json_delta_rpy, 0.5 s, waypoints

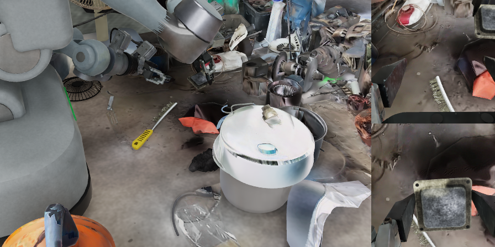R 466 77 152, 25 17 -96, 19 -97 -12, 65. L 355 130 162, 80 31 -51, 30 -95 -10, 86. Camera -50 -1047 904, 30 74 -60, 93 -37 0

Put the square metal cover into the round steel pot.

{"right": {"position": {"x": 86.7, "y": -99.8, "z": 5.9}, "rotation": {"roll": -6.9, "pitch": -0.6, "yaw": -6.1}, "grip": 0.23}, "left": {"position": {"x": -25.8, "y": 113.9, "z": 58.2}, "rotation": {"roll": -6.8, "pitch": 6.0, "yaw": 12.6}}}
